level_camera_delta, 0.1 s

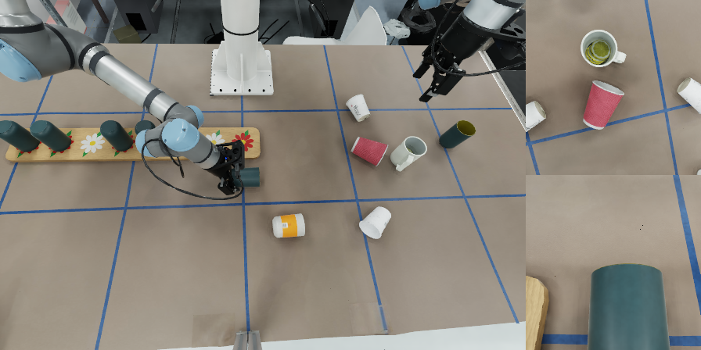R -50 777 338, 42 91 2, 4 0 -100, 88. L 425 461 462, -11 99 -9, -15 -10 -98, 88. Camera 810, 4 91 41, 100 -5 0

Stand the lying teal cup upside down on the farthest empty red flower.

R505510500500500500460 L500500500500500500500
